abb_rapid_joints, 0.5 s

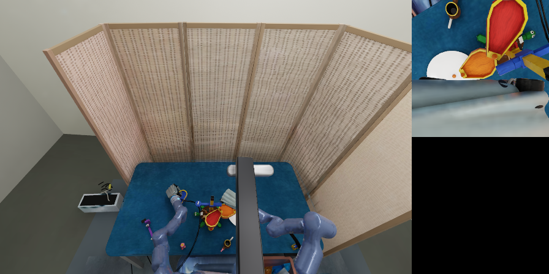R joints 77 -49 2 -119 -53 42 -43, 402 -36 272, 4 5 -100, 40 92 7, 14, tips -31 89 127, -30 126 129, -28 83 92, -42 84 79, -72 97 93. L joints -53 -119 -58 -38 -158 -46 -137, 578 299 49, 41 -59 -70, 78 62 -6, 4, tips 15 89 119, 12 117 120, 15 85 84, 29 85 71, 58 99 87. Camera -56 73 1302, 70 4 -72, 5 -100 0
T_ROB_R: MoveAbsJ [77.3,-49.1,1.6,-118.5,-53.3,41.8,-43.4], vmax, fine, tool0;
T_ROB_R: g_MoveTo 13.7;
T_ROB_R: Set_thumb [-31.2,89.0,126.5];
T_ROB_R: Set_index [-29.8,125.6,129.4];
T_ROB_R: Set_middle [-27.8,83.4,92.0];
T_ROB_R: Set_ring [-41.9,84.1,78.6];
T_ROB_R: Set_little [-71.6,97.5,92.6];
T_ROB_L: MoveAbsJ [-52.8,-118.7,-58.2,-38.1,-157.5,-46.2,-137.4], vmax, fine, tool0;
T_ROB_L: g_MoveTo 4.3;
T_ROB_L: Set_thumb [14.6,88.6,119.1];
T_ROB_L: Set_index [11.7,117.3,120.0];
T_ROB_L: Set_middle [14.9,84.8,84.3];
T_ROB_L: Set_ring [29.2,85.0,71.1];
T_ROB_L: Set_little [57.9,98.8,87.3];

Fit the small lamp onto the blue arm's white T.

T_ROB_R: MoveAbsJ [72.4,-52.9,0.3,-119.8,-53.0,49.2,-46.9], vmax, fine, tool0;
T_ROB_R: g_MoveTo 17.8;
T_ROB_R: Set_thumb [-31.1,89.1,126.5];
T_ROB_R: Set_index [-29.6,124.9,129.1];
T_ROB_L: MoveAbsJ [-50.0,-114.3,-59.2,-50.3,-162.3,-52.4,-130.0], vmax, fine, tool0;
T_ROB_L: g_MoveTo 0.0;
T_ROB_L: Set_thumb [14.9,87.8,119.7];
T_ROB_L: Set_little [57.8,98.7,87.2];
